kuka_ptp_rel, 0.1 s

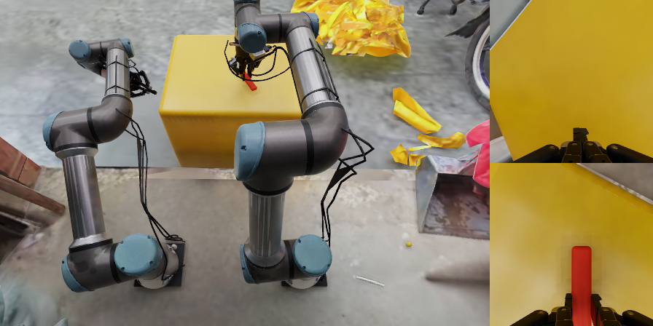R joints 95 -68 71 -92 -90 -23, 631 -58 471, 0 0 -100, -47 88 0, 23. L joints 104 -20 26 -36 -143 -172, 698 338 303, -32 -90 -30, 74 -44 52, 1. Camera -159 -43 1261, 47 -1 -88, 0 -100 1

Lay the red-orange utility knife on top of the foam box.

R: PTP_REL {A1 0.00, A2 -0.01, A3 0.15, A4 -0.14, A5 0.00, A6 0.00}
R: GRIP(0.0)
L: GRIP(0.2)
